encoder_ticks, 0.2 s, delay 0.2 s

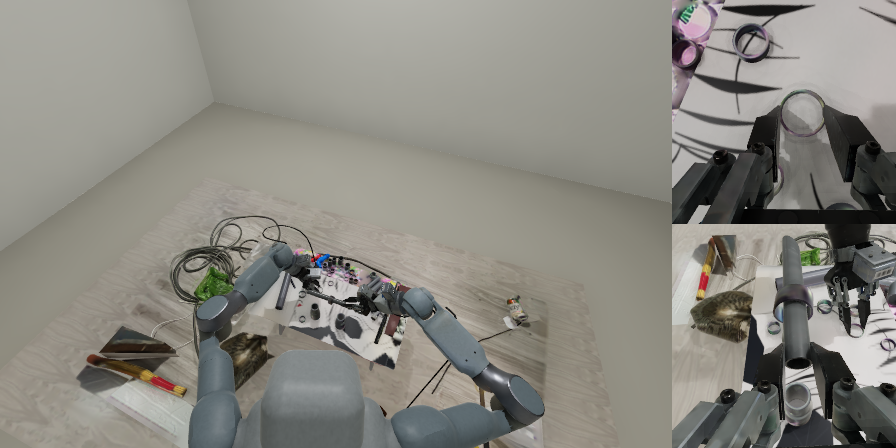R joints -17 24 -17 111 52 -35 -40, 463 -84 199, 28 77 -57, 94 -35 -1, 19. L joints -11 -70 55 -46 -25 16 67, 631 19 14, 0 -51 -86, -100 0 0, 30. Camera -88 -18 1243, 68 -3 -74, 0 -100 3
1856,2323,1851,3316,2643,1654,1587,19,1920,1257,2669,1530,1763,2226,2807,30

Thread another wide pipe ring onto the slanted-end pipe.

1856,2323,1851,3316,2643,1654,1587,0,1911,1268,2666,1511,1758,2245,2815,0
